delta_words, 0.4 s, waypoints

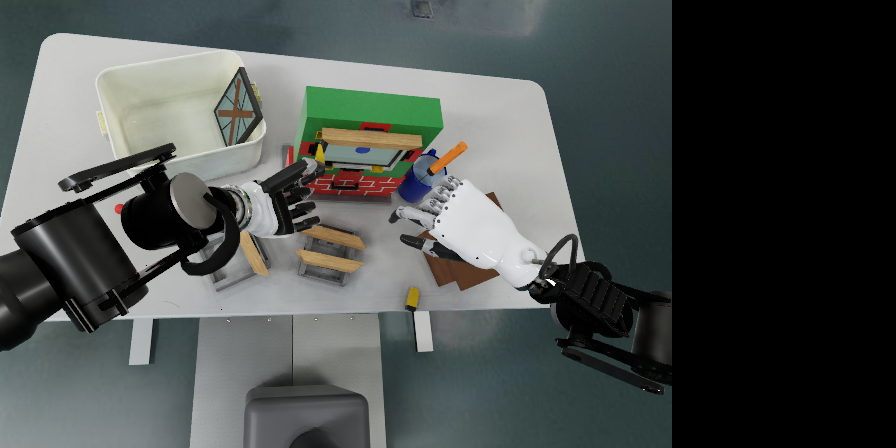R 184 484 161, -74 66 -7, -64 -68 36, 33, tips -65 120 176, -73 173 192, -67 123 143, -86 121 132, -107 126 124. L 83 519 257, 70 -3 71, -1 100 6, 16, tips 31 117 190, 33 171 200, 40 128 150, 61 130 141, 82 136 135. Camera 748, 19 93 31, 98 -20 0

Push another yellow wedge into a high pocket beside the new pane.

R down 1 near 1 tipaway 0 open 5t500501500i500499500 L right 1 up 5 away 2 tipaway 0 close 16t500500500i500500500
